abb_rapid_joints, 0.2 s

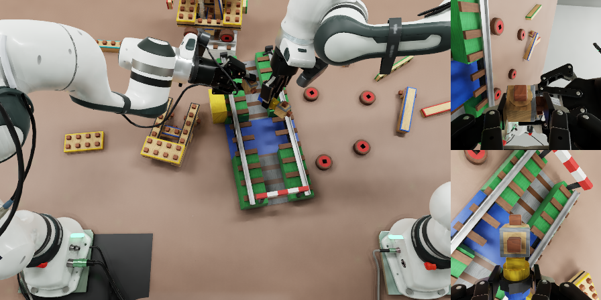R joints -31 58 86 -113 -37 112 -161, 373 -99 197, -34 21 -92, -69 60 40, 45. L joints -42 20 -1 -120 -107 133 38, 421 -40 215, -2 -93 -37, 14 -37 92, 43. Camera -93 19 1035, 35 1 -94, 0 -100 -1
T_ROB_R: MoveAbsJ [-31.1,57.6,85.8,-112.5,-36.7,112.2,-161.5], vmax, fine, tool0;
T_ROB_R: g_MoveTo 44.6;
T_ROB_L: MoveAbsJ [-42.1,19.7,-0.9,-119.8,-106.8,133.3,38.5], vmax, fine, tool0;
T_ROB_L: g_MoveTo 43.1;

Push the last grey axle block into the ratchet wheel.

T_ROB_R: MoveAbsJ [-31.3,58.7,85.8,-112.4,-36.9,112.1,-161.6], vmax, fine, tool0;
T_ROB_R: g_MoveTo 4.8;
T_ROB_L: MoveAbsJ [-42.4,21.3,-0.9,-118.5,-107.0,135.1,38.4], vmax, fine, tool0;
T_ROB_L: g_MoveTo 3.3;
